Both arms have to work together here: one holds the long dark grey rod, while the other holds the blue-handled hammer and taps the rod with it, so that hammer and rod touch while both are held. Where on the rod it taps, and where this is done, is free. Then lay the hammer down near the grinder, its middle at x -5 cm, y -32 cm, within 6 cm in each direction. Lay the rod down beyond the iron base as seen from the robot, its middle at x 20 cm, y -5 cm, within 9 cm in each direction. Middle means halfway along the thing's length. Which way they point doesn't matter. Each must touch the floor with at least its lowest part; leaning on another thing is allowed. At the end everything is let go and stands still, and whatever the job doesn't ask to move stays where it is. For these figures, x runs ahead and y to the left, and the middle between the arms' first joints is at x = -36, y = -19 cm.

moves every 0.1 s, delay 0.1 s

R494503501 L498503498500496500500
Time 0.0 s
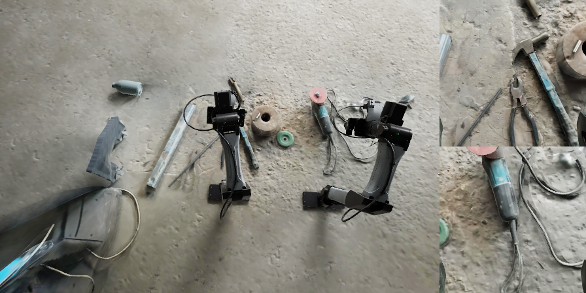C573 R642745346501587549600501496098 L508744357504587549600501491098

R487507502499499499500 L495507496499492499500
R470515504499497499500 L489515492499481499500
R458518506500496500500 L483519488499471500500
R450520507500497500495 L479522485500464500493
R449519509502499500495 L476522486501459500493
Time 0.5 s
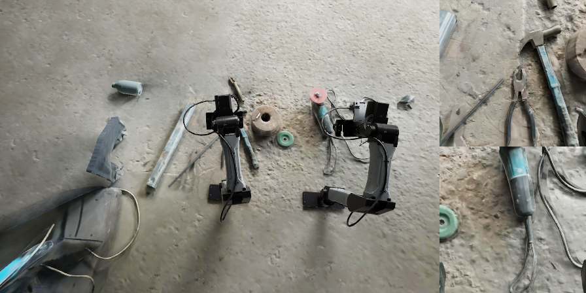C573 R628753347497590543600500506097 L505751353494589544599500513095

R449520511502500500493 L474523486501456500491
R450522511502501500500 L473524486501455500494
R450522513502501500493 L473524486501454500492
R449525515501501500495 L472524485501454500494
R447527516500501500493 L473524483502454501491
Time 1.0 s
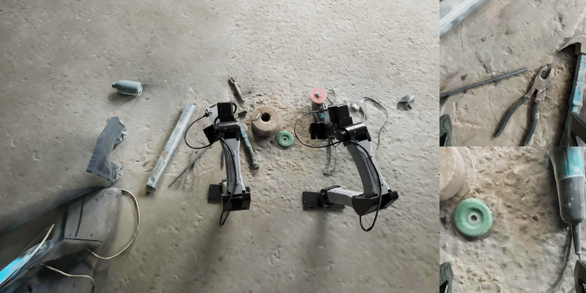C573 R607763349495591541599499514087 L497762347476591534583501556083

R447527516501501500495 L473525482501454501494
R446526516501500500493 L472526481501454500490
R446526515501500501495 L471526481501453500493
R445526515501499501493 L472528480500454500490
R444524515501499501495 L474529480500454500494
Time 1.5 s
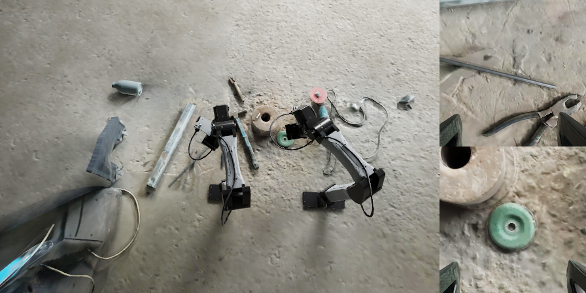C573 R582778353494593536598498522075 L488774340463592513537501593067

R442521516502498501493 L475529479500455500491
R440518518502498502495 L476529478500455500494
R440519517502498502494 L477529478500456500492
R440520516502497502500 L478529478500456500495
R441522514501497501495 L478529477500456499493
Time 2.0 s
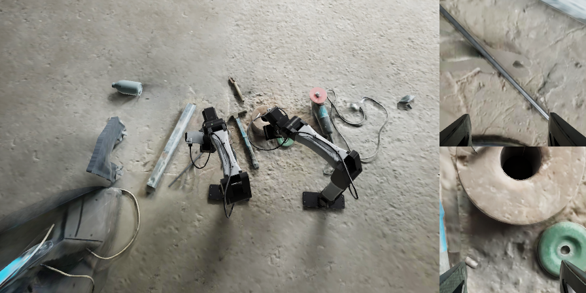C573 R559790357492594533596498528066 L479786333465593493483501598054

R441522514501496501500 L479530477500456499495
R442523513500497500500 L481530478500458499495
R444524512500497500500 L484531479500460498500
R457524508500498500500 L489530483500468498500
R472525503499498499500 L494529487500475498500
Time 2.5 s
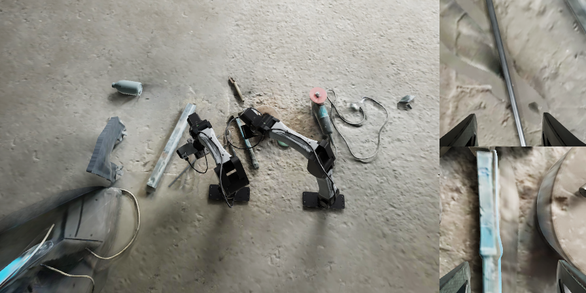C573 R535801361489594532594499535063 L470798326474594478436500577048

R488519501 L500523491500485499500
R493513503 L502517494499492499500
R494505503 L503510494499496499500
R495502502 L503506494498497498500
R497503500 L504504493497498498500
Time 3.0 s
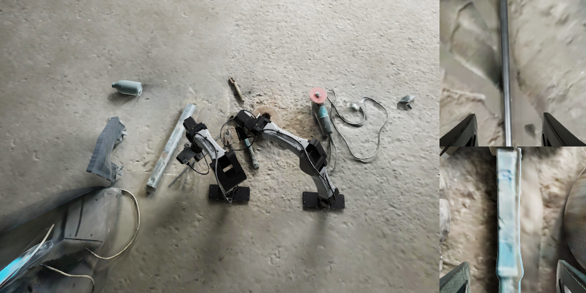C573 R533806362489595531593499536063 L469804326475594478428497569048

R498504500 L504502492496498498500
R498504500 L504502491496498498500
R498504500 L505502490495499497500
R499504499 L505502490495499497500
R499503499 L504502491496499498500
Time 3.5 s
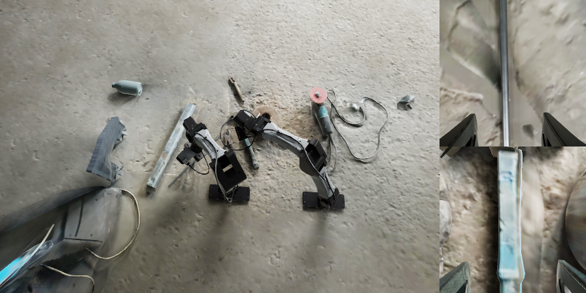C573 R533807362490595531593499536063 L469805326476594477427498568048

R498500500 L503501494497499498500
L502500496
R499498501 L501499498
hold
hold
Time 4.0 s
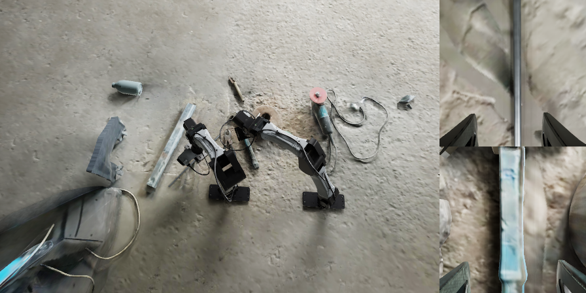C573 R532807361489595530593499536063 L470805324478594474426502568048

L499499502
L499499502
L499499502
L499499502
L499499502
L499499502
L499499502
R499509502 L497509504
R498517505 L495519505
R498526505 L495529505
R498532504 L497536502
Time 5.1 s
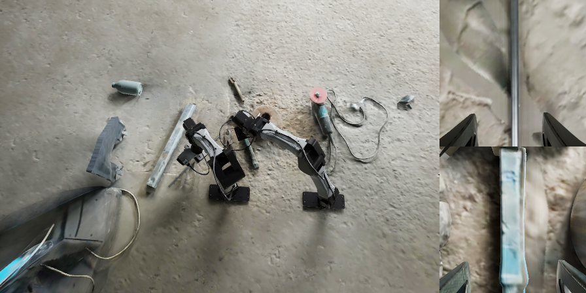C573 R532809362490595531593499536063 L469808325479594473426502567048

R500528503500500500493 L498531501501501501495
R501523502500500500493 L498523503502501502494
R501514502500500500474 L497513504503501502472
R501509502500500500477 L498507503502501501475
R502507501500500500487 L499505501501501501487
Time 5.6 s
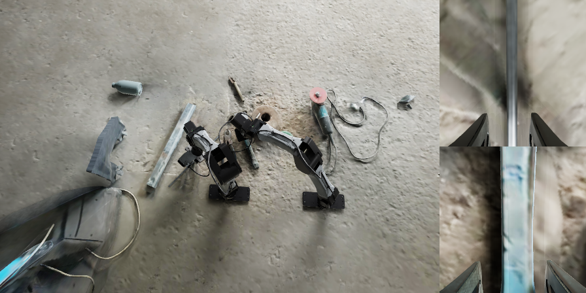C573 R531816363490595531593499536035 L469816325478594474426501567018

R503508501 L500505499
R503508500 L501505498
R502508500 L501505498
R502506500500499500466 L501504498499501499482
R501503500500499500466 L501502499499501500482
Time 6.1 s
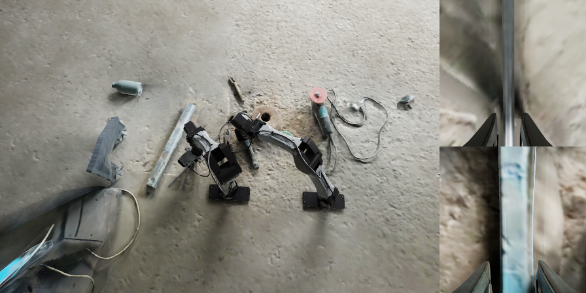C573 R531817363490594531594498535030 L469817325478594475426500567013

R499503499499499501474 L501501499499501500494
R499503498499499501474 L501501499499501500493
R498503498499499501474 L501501499499500500493
R499495498 L500492499
R499488498 L500483499
R499468498 L501463499499501500493
R500448498 L501443501500502500493
R503428499499496501490 L502426507502510501493
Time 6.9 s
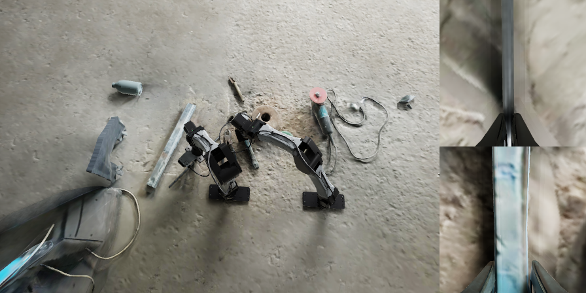C573 R532816362492595529593497536026 L469812325479594473426502567007

R505413502502493503490 L507420508501518501493
R509418505504489504490 L515434508498529499493
R516427504505487504490 L519448507496536499493
R520437503505486505490 L520468507496540499493
R519440503506485506490 L518478511497541500493
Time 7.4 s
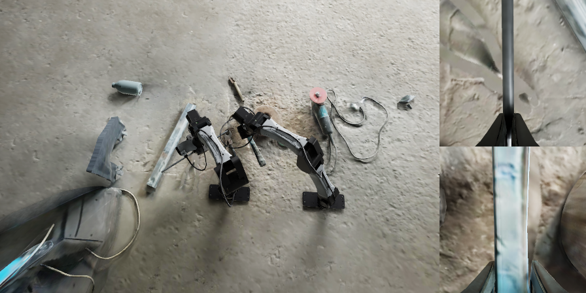C573 R536805362493597522589496546026 L473791331472595484453501588007

R516444502507484508490 L515484515499542501493
R513448503508483508490 L515489518500542501493
R511451503508483509490 L514492520502543501493
R509451505509483510490 L514491523504543501493
R508450507509483511490 L514490526505544501493
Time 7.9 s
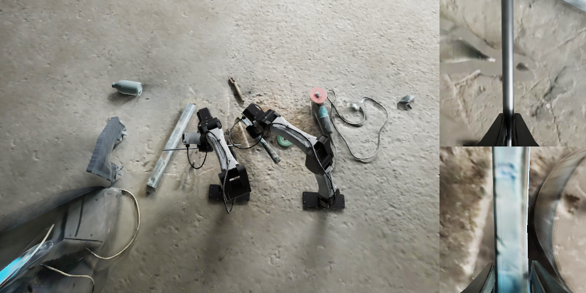C573 R545803360490598517579498561026 L479790336469595496503505600007

R508449508509483511490 L515490528505544501493
R508449508510483511490 L516490529505544501493
R508451507510482511490 L516490529506545501493
R508452505509482510490 L517489529507545501493
R510453506509483509490 L517488530507545500493
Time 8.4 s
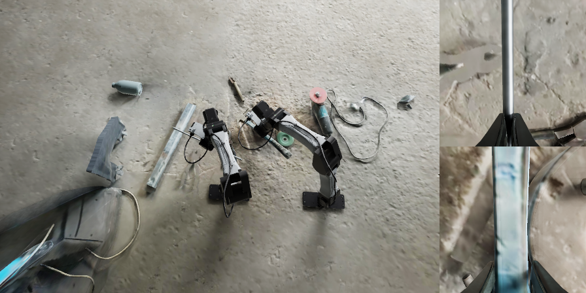C573 R551802360484598513566501575026 L485790342473596510554506584007

R511455505509483509490 L518488531508545500493
R512456503508483509490 L519488532508545500493
R512457502508483509490 L520487532508546500493
R511458502507482509490 L520487532508546500493
R511458501507482509490 L520487533508546499493
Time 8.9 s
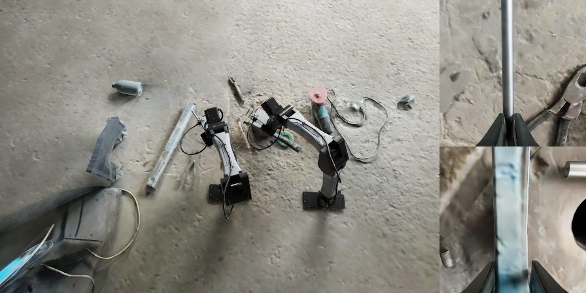C573 R558801362479597510551503586026 L492790349486597521589503545007

R512458499506482508490 L520486535509546499493
R513459497506483507490 L520483538510546499493
R514460495505483507490 L521480539512547499493
R516461493505483507490 L521479539512547498493
R516461493504482507490 L522480538511547498493
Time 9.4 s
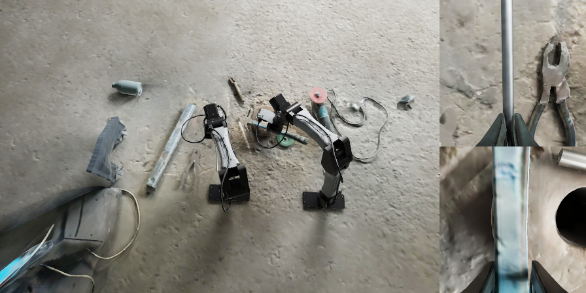C573 R563800364475597507535503594026 L497792355501597523600500499007

R516462492504482506490 L523480536511547498493
R515463492504482506490 L525481533510547497493
R514463491504482506490 L525482530509547496493
R514463490503482507490 L525482529509546496493
R514463490503482507490 L526483527508546496493
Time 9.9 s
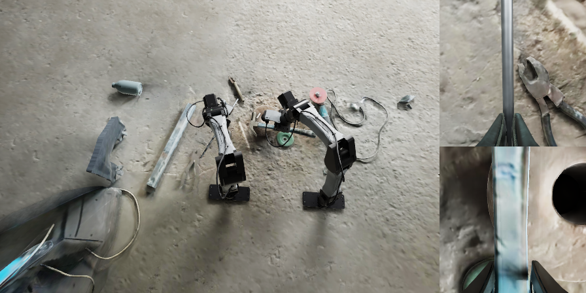C573 R571799364473596501515504599026 L503792365517597519582497443007

R514463491503482507490 L527483525508546496493
R512463491503482507490 L527483524507545495493
R511463491503482507490 L526484522506544495493
R505463492503487507490 L520484515506532494493
R499463494504491507490 L516485508506520494493
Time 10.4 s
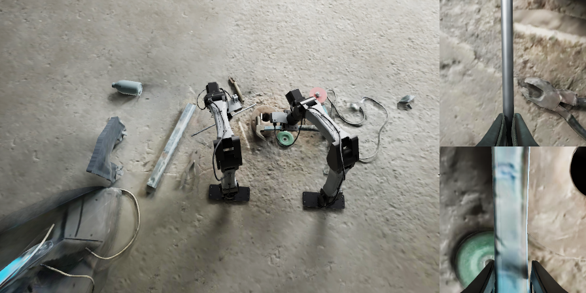C573 R579799363473596494497506600026 L510791374526596509542497410007

R494463495504495508490 L512484502505510495493
R492463496504497508490 L510484503505505495493
R492463496503498508490 L509484506505502495493
R492463496503498508490 L509484507505501495493
R493466497504499507490 L508485507505501496493
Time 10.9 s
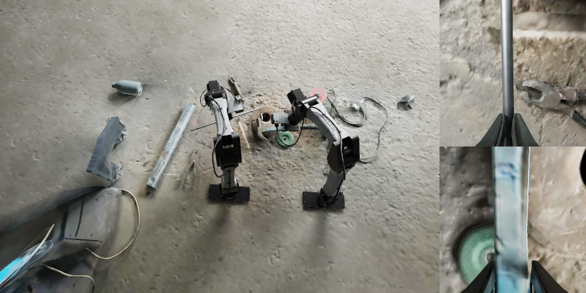C573 R578797362472596493493505600026 L511790373529595507535496406007

R496473497503500505490 L506489505504501497493
R498484497502500503490 L504493502502500498493
R499495499 L502495500
R500503501 L500496500
R501505502 L500496500
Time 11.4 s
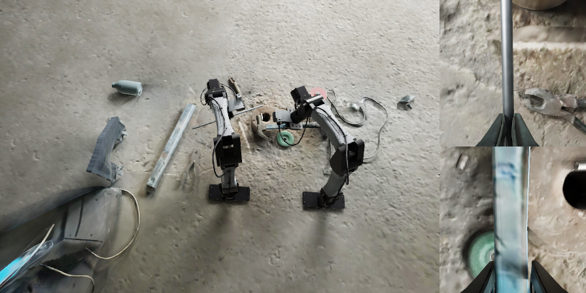C573 R577789361467594496492502600026 L513788375532594509534497406007

R500505502 L499497500
R500505502 L499498500
R500505502
R500505502
R501505502
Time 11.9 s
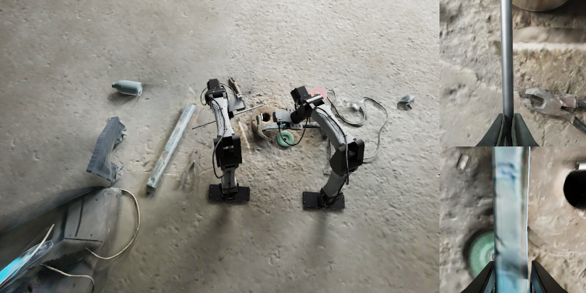C573 R577789361467594496492502600026 L513787375532594510534498406007

R501505501
R501505501
R501505500
R501505500
R501505499
R503505499499499499490 L501501502500504500493
R505504499499497499490 L503501504500508500493
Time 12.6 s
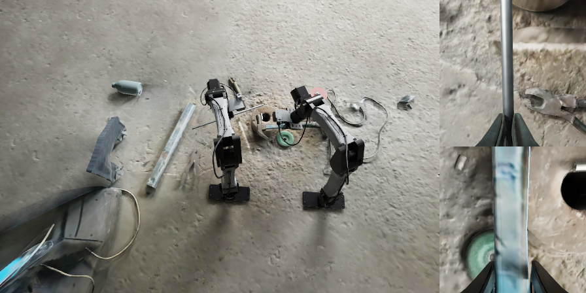C573 R577789361466594496492501600026 L513787375532594510535498406007

R505503499499497499490 L503501504500508500493
R503502499 L503505502499507500493
L502511499497504500493
L501513498496503500493
L501513499496503500493
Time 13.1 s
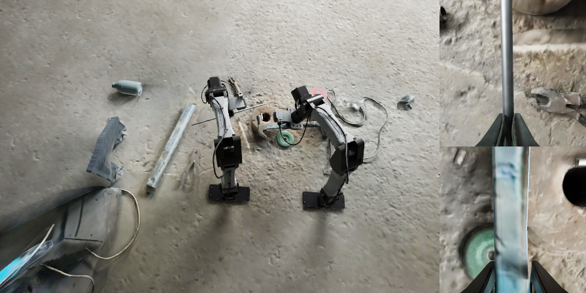C573 R578790362467594496490501600026 L513784376532594512530502405007

L501512499496503500493
L501511499497502500493
L500506499
L500502499
hold
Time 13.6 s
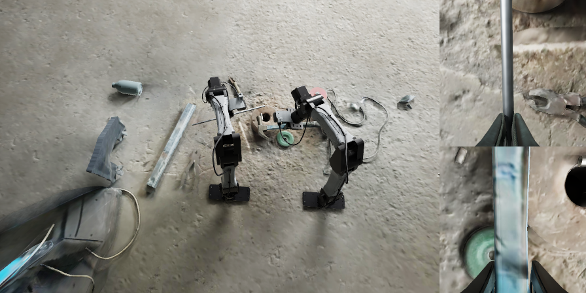C573 R578790361467594495490502599026 L514787376532594508528499404007

hold
R500498501
R500498501
R500498501
R500498502
R500498502
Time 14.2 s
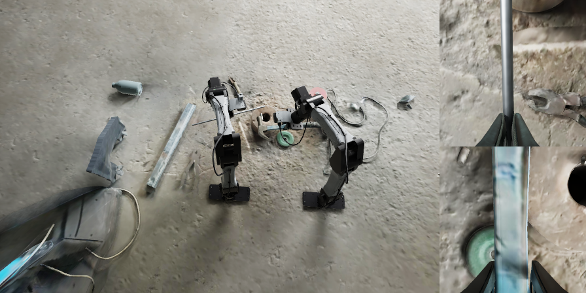C573 R578790361467594494490502599026 L514788376532594508527499404007

R500498502
R499499501
R500500500
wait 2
R499500508
R498499517
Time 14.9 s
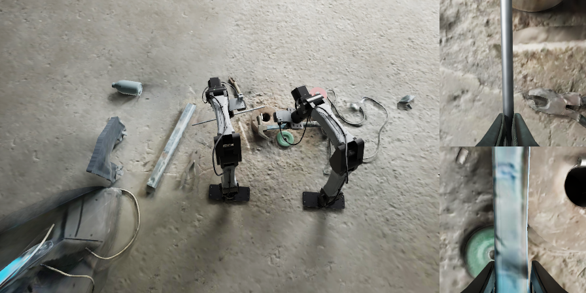C573 R578790362467594495489502599026 L514788376532594508527499404007

R498498528
R499498534
R501498527
R502499518
R502499507 L501499497
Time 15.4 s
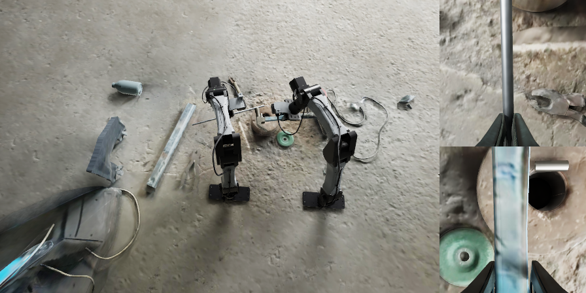C573 R576789373467594495488501599026 L513788377531595510528501404007

R503499504 L501499495
R504496491 L502499495
R505492481 L502499495
R506482471 L502499496
R505466465502503501490
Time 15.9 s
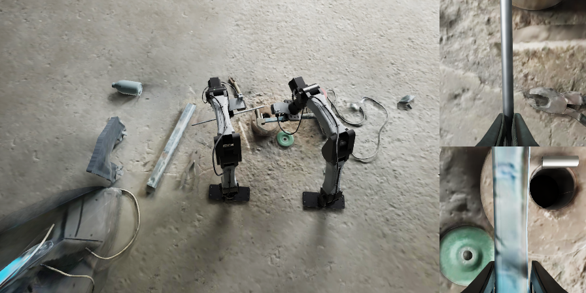C573 R578792369469595490488507599026 L513788375531595507528498404007

R506455474505506502490 L504499507501497499493
R507456478505509502490 L507499512502494499493
R514472485502518501490 L515499525502486499493
R521487490499526500490 L522499536502479499493
R526495496498533500490 L526498548503473500493
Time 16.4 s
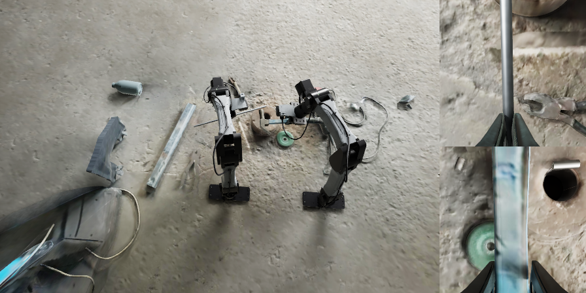C573 R580780362467594497499503600026 L518788377531595507534496406007

R530495504501538500490 L526500555503469500493
R530491510504540500490 L524501557503466501493
R529488511506541500490 L522502557502465502493
R528488511506541500490 L522501558503464502493
R528490511506541500490 L522501559504464502493
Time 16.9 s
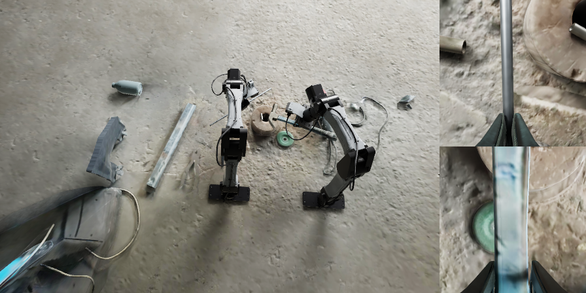C573 R591782363471595506539506592026 L530788390528595515558495419007

R529500511506542500490 L522501558504463502493
R530508512506542500490 L521501558504463502493
R530520513507541500490 L520508556504463502493
R530528516508540499490 L518516552503464502493
R524534518509533499490 L512529541502470502493
